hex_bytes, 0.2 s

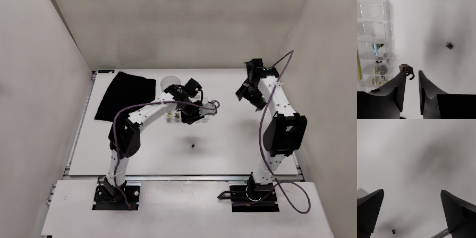R 339 788 571, 29 91 29, 71 -1 -70, 86. L 56 826 502, 45 89 10, 4 9 -99, 20. Camera 954, -1 85 52, 100 1 0

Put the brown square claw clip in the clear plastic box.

8008008008008008000187716B27EF81383081DD9C
